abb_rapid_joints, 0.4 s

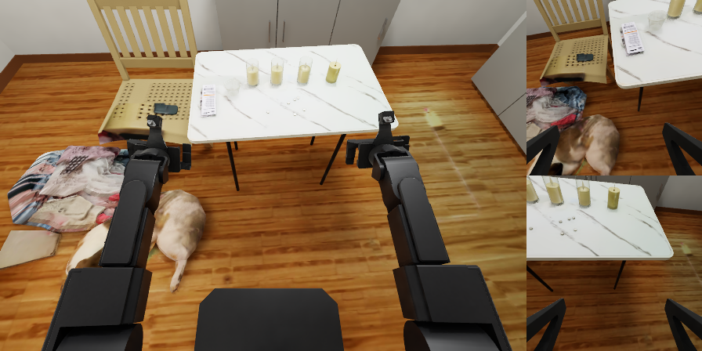R joints -6 8 0 -86 -1 1 34, 613 -264 177, 85 -7 -53, 0 -99 12, 99. L joints 6 -10 1 85 0 0 -35, 605 287 168, 83 12 -55, 3 -99 -17, 99. Torso joints 0. Base. Camera 217 23 686, 50 0 -87, 0 -100 0
T_ROB_R: MoveAbsJ [-6.4,8.0,-0.1,-85.8,-1.0,0.7,34.2], vmax, fine, tool0;
T_ROB_R: g_MoveTo 99.2;
T_ROB_L: MoveAbsJ [5.7,-9.6,0.6,85.2,-0.2,0.0,-35.1], vmax, fine, tool0;
T_ROB_L: g_MoveTo 99.0;
Set_torso [0.0];
Set_base [0.0,0.0,0.0];

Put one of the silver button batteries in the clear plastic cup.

Set_base [19.8,-0.2,-1.0];
